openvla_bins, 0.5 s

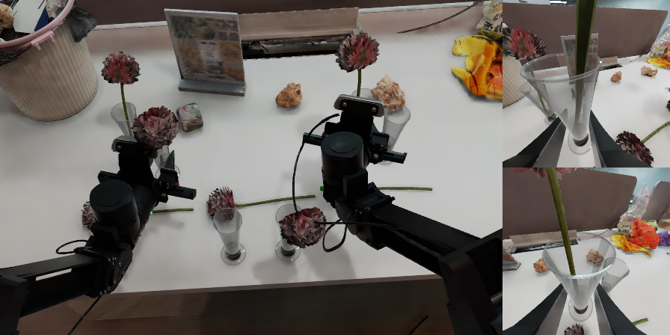R 193 -82 873, 30 -66 69, 95 22 -20, 36. L -158 -23 872, 24 -70 67, 97 18 -16, 32. Camera 849, -4 -53 -84

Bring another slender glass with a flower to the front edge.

133 177 97 127 118 113 71 129 172 101 129 127 127 62
